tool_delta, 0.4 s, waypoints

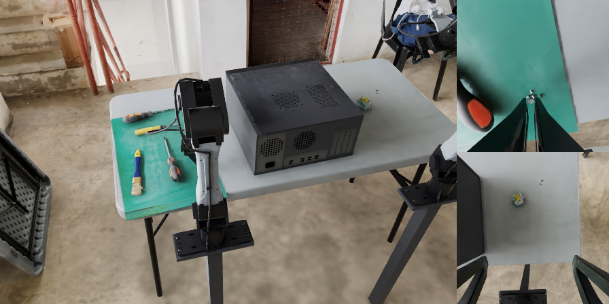R 608 604 1047, -10 90 43, 98 1 21, 98. L -90 866 862, 0 100 -1, 100 0 -1, 11. Camera 906, 0 69 72, 100 0 0

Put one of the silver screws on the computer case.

L502501511500501503499
